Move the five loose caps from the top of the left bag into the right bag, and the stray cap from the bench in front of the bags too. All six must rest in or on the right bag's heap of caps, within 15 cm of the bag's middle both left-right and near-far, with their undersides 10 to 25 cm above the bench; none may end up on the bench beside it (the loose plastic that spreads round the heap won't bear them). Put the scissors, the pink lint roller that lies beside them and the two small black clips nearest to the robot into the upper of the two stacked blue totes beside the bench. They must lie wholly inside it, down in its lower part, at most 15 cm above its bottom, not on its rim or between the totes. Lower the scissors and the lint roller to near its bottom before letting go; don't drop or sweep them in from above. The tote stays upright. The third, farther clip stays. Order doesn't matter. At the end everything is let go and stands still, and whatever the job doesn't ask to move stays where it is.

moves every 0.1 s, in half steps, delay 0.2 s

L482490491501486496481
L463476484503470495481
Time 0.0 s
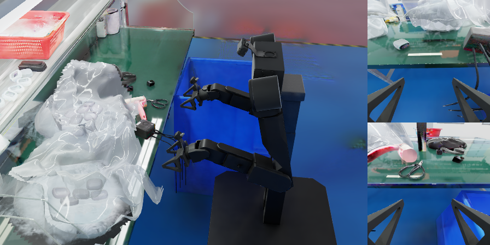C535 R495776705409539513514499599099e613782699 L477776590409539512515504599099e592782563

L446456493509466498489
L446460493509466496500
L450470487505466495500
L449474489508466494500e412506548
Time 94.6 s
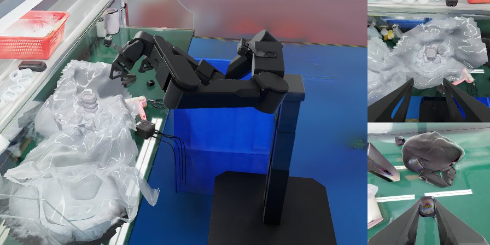C535 R442751740433573512521503598030e541759729 L430688609436577509512499599061e500661543

R501500504
R501500504
hold
hold
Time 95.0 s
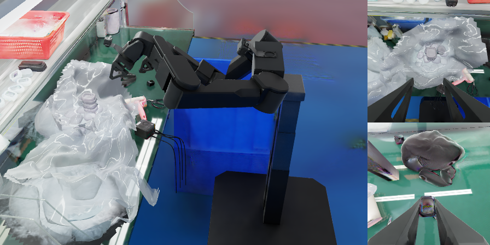C535 R443752740433574512521502598030e541760730 L430688609436577509512499599061e500661543

R500496500e503498505
R502488500503498503500e504492516
R502472500507498504500e508480533
R506460501509496504500e512466550
R509454498511494505500e515454564
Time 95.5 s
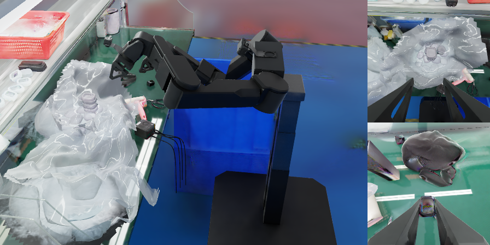C535 R443751740433573513521502598030e543757734 L430688609436577509512499599061e500661543

R515452500514494503500e519442573
R522456495515492500500e521430580
R530466495513492497500e525418581
R544486499513492491500e533412581
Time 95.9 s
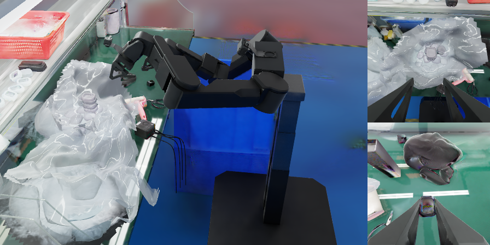C535 R447747739434574513517497599030e548748746 L430688609436577509512499599061e500661543

R562512507511494480500e542406577
R579530520510500476500e548402570
R597544531509506471500e554400563
R617558542507510463500e558402556
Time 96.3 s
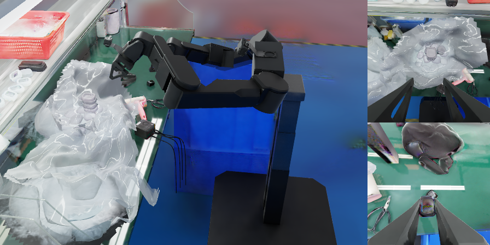C535 R460752740445582515514492599030e556731761 L430688609436577509512499599061e500661543

R634560550506516460500e559406546
R646558558504522460500e563410537
R656552558504524460500e563416528
R657542554504526462500e561424522
